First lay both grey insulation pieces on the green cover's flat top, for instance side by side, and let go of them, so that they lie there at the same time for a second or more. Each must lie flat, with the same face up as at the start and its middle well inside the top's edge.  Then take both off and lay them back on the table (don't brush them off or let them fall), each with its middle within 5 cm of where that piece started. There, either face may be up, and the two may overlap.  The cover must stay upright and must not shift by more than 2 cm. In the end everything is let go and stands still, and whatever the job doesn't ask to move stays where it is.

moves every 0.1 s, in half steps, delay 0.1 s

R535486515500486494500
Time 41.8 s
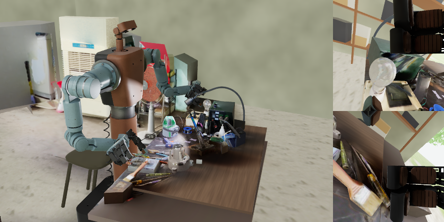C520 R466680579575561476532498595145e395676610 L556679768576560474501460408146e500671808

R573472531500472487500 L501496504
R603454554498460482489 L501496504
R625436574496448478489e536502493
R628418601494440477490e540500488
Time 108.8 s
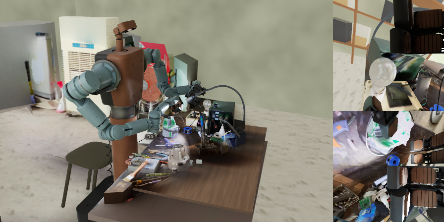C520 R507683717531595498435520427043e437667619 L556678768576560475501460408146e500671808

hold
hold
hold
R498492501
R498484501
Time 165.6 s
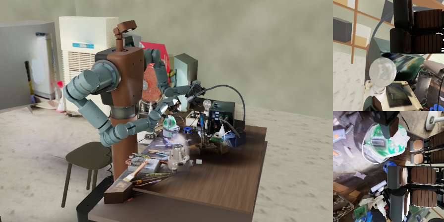C520 R503682719526596503437519425043e444662611 L556678768576560475501460408146e500671808

R512484504476506517517
R517484505485502505519
R518488504497500497513
R507500502500500500505
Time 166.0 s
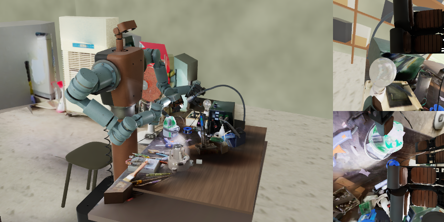C520 R506680719519598492434507426067e454654609 L556678768576560475501460408146e500671808

R500508500
R500506500
hold
hold
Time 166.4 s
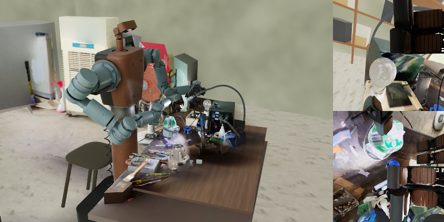C520 R506680719519598492434507425068e453654610 L556678768576560475501460408146e500671808

hold
R498496505
R497494510
R498500507
R501506502
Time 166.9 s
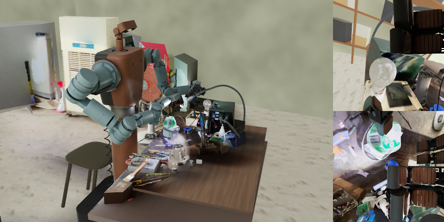C520 R506680721519598492434507425069e453654611 L556678768576560475501460408146e500671808

R500504500
hold
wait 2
R502504499
R502506499
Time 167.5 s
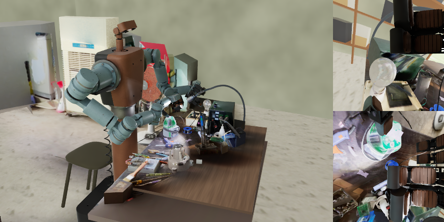C520 R506681721519598492434507425069e453654611 L556678768576560475501460408146e500671808

R500510500
R500514500
R499510498
R499506496
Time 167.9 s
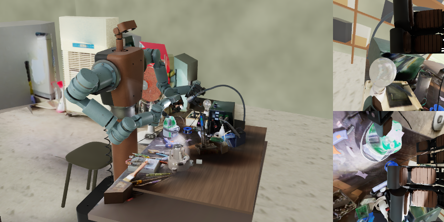C520 R506682721519598493434507425068e452656612 L556678768576560475501460408146e500671808

R498504494502500499496
R498502494505500496500
R496502495508498497494
R494502496508498497495
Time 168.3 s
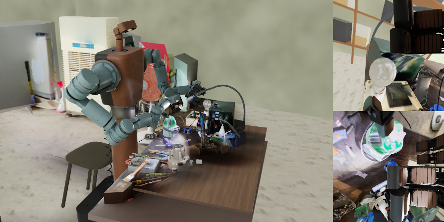C520 R505682720521598496435511425063e449658612 L556678768576560475501460408146e500671808

R496502495506498498492
R496504495508496497494
R498504494505496496493
R497504497504498501495
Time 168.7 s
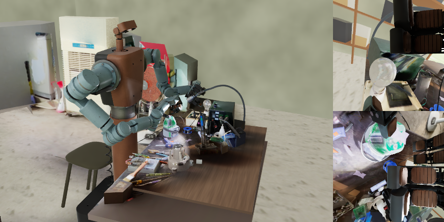C520 R505682719524597501437517424051e445661612 L556678768576560475501460408146e500671808

R497502497504498499493
R497504497504498499494
hold
hold
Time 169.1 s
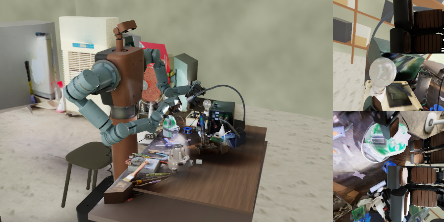C520 R504683719525597504439519423042e444663612 L556678768576560475501460408146e500671808

hold
hold
R500500500503500509500
R500502500509500518500
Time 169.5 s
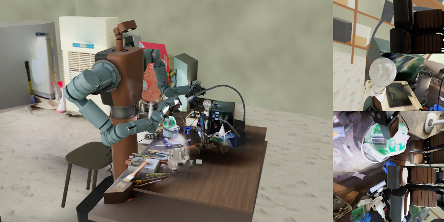C520 R504683719523597505438519424041e444663612 L556678768576560475501460408146e500671808

R504502499505500509500
hold
hold
hold
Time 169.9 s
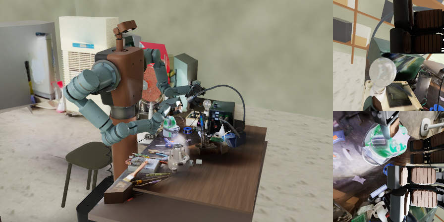C520 R504684718517598508437517424041e444662612 L556678768576560475501460408146e500671808

R500492500
R500484500
R505482507484502497518
R509482514466504495517
R512482515478502493519
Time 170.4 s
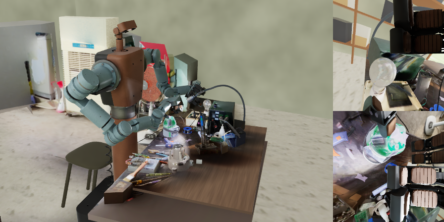C520 R505682719516599498435510424053e448659611 L556678768576560475501460408146e500671808

R516486514494500494513
R507498508500500500505
R501506502
R498506501
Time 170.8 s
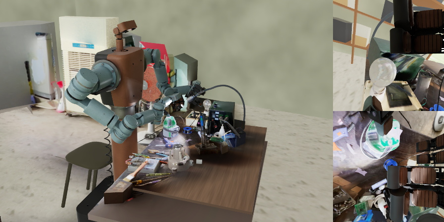C520 R507680721519598492435507424068e454653612 L556678768576560475501460408146e500671808

hold
hold
hold
R498496505500498500500
R497492510
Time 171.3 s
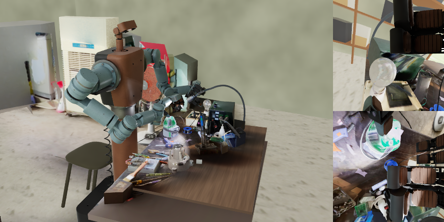C520 R507680721519598492435507424068e454654612 L556678768576560475501460408146e500671808

R499500504
R500508500
R500504500
hold
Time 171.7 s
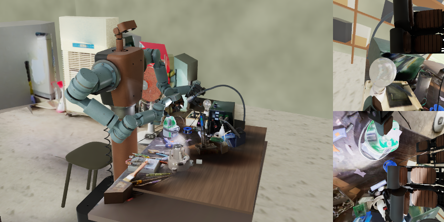C520 R506681722519598492436507424068e454653613 L556678768576560475501460408146e500671808

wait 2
R498504501500498500500
R498508501
R500510500
R500512500
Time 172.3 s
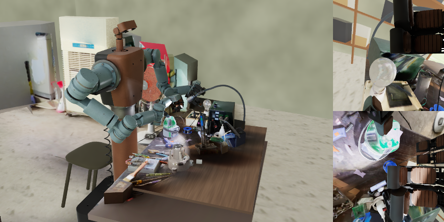C520 R506681722519598493437507423068e453654614 L556678768576560475501460408146e500671808

R499510498
R501506496
R500504494502498499496
R497502492506498498500
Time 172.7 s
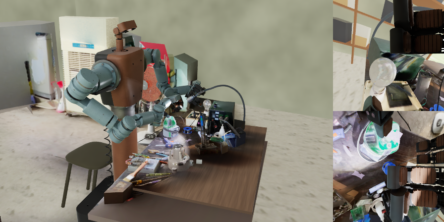C520 R506682723519598494438508422066e452655614 L556678768576560475501460408146e500671808

R496502495508498497494
R496504495508498497495
R496504495506498498492
R496502495506496498495
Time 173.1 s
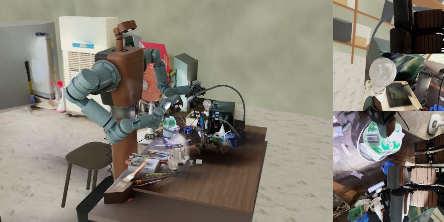C520 R505682721522598500439514422057e449658614 L556678768576560475501460408146e500671808

R498502494506496498493
R497504497504498499494
R497504497504498499492
R499504496504496499495
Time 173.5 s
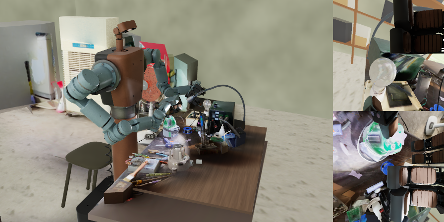C520 R505683721524597504441518421045e447660614 L556678768576560475501460408146e500671808

R499504498
hold
hold
hold
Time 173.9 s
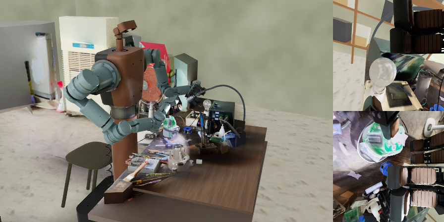C520 R504683720525597506443519420041e446661614 L556678768576560475501460408146e500671808

R501502497
R501504496
R499504496
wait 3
R499500498
R498500494502500499500
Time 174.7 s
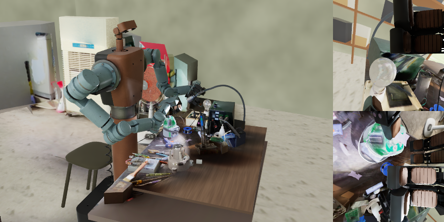C520 R504683720524597506443519420039e446661614 L556678768576560475501460408146e500671808

R501500496
hold
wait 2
R499498504
R502496510496502501500
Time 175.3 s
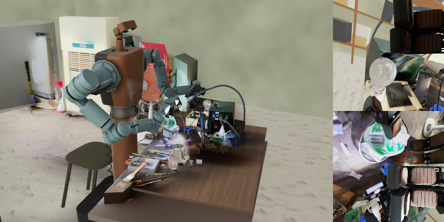C520 R504683719525597506443520420039e446661613 L556678768576560475501460408146e500671808

R503492509494502502500
R503488508494500502500
R501486504
R501486502
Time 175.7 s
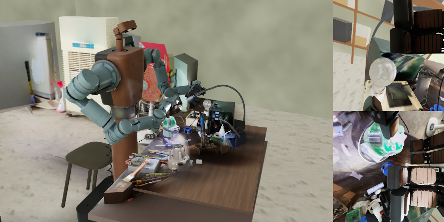C520 R505683721522597502441515420042e448659614 L556678768576560475501460408146e500671808

R498498505496498495475
R496508508495500491475
R496508508497500492487
R496508508501498496489
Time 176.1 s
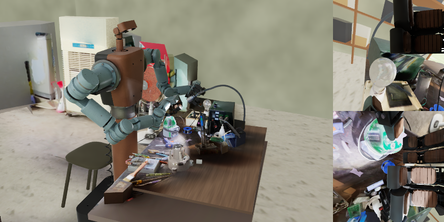C520 R505683721527596499442515420011e448659614 L556678768576560475501460408146e500671808

R497512503
R498516501
R500514500
R500512500
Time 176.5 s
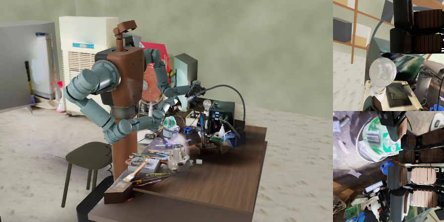C520 R504685722529596500443517420004e447660616 L556678768576560475501460408146e500671808

R505506496500506500500
R510502492500510500500
R512502491500512500500
R514500491500512500500
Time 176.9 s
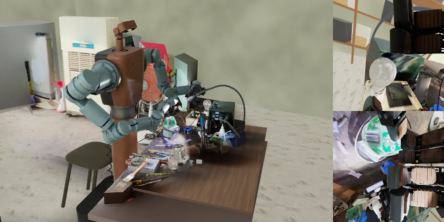C520 R505685722528596499439518422004e445661616 L556678768576560475501460408146e500671808

R511500490500510500500
R511500490500512500500
R507496495500506500500
R502490499
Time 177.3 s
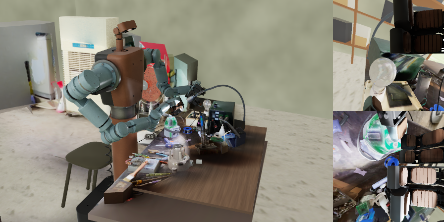C520 R508685720528596497433517428004e443663616 L556678768576560475501460408146e500671808

R501486497
R499484498
R504474499495506510540
R509464497491510522540
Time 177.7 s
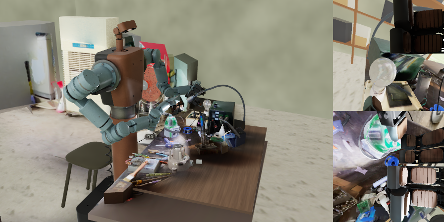C520 R508683720525597495432514429015e445661614 L556678768576560475501460408146e500671808

R509476495493504509540
R507492495497500497531
R500500500500500500514
hold
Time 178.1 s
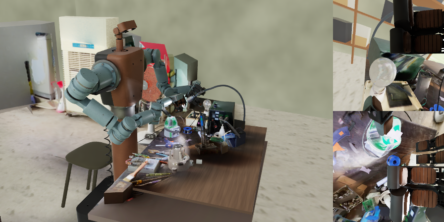C520 R510679719519598491428507431068e453654611 L556678768576560475501460408146e500671808

hold
hold
R499502503504498494484
R497508503509496490484
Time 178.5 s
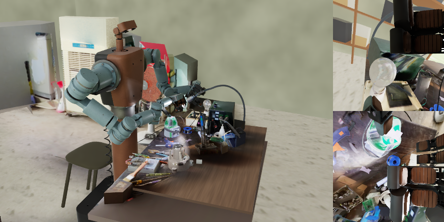C520 R510679719520598491429508430064e452655611 L556678768576560475501460408146e500671808

R498510505508498497500
R499510504
R501510502
R499512503
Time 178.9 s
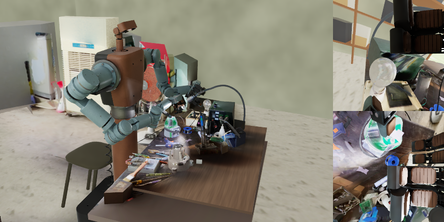C520 R510682719523597495430513430052e447660614 L556678768576560475501460408146e500671808

R498508501
R499504498
R499502496
R497502497
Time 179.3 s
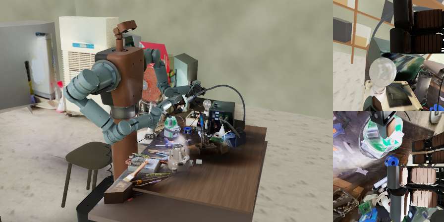C520 R509682720523597496430513430051e446661614 L556678768576560475501460408146e500671808

R497500497
R497500497
R499494498
R499486498
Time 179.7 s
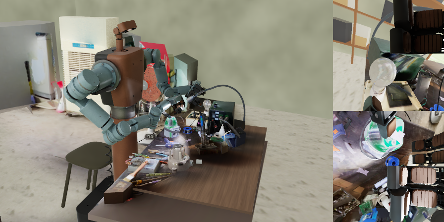C520 R509682719523597496430513430051e447660613 L556678768576560475501460408146e500671808

R502486499495502504519
R502486499491506510518
R502494499493504505508
hold
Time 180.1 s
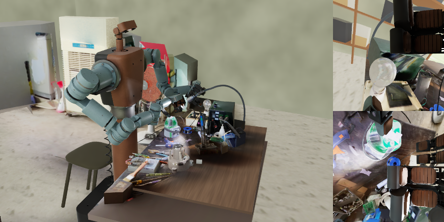C520 R509680719518598492428507431068e451656611 L556678768576560475501460408146e500671808

hold
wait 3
R503504501
R503508501
R502512499
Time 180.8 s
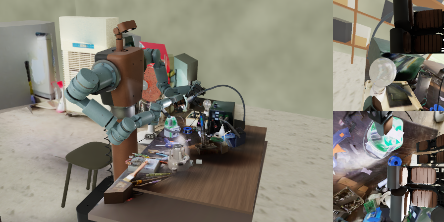C520 R509681719518598490428507431069e452656611 L556678768576560475501460408146e500671808

R500514500
R499510498
R499506496
R498504494503500497496
